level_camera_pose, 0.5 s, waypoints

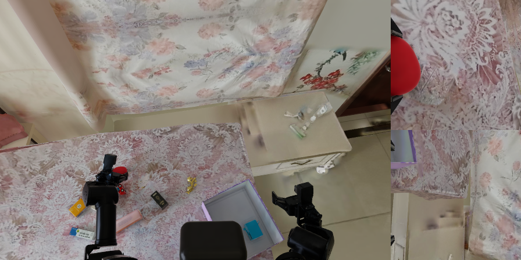R 375 1124 325, -22 60 77, 97 4 25, 94. L -364 1333 469, 15 81 56, 97 0 -25, 67. Camera 1359, 1 88 47, 100 -1 0
R594781331478560577597504525094 L409833367515581556597500475067

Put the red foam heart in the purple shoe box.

L415814366524584549587504451052
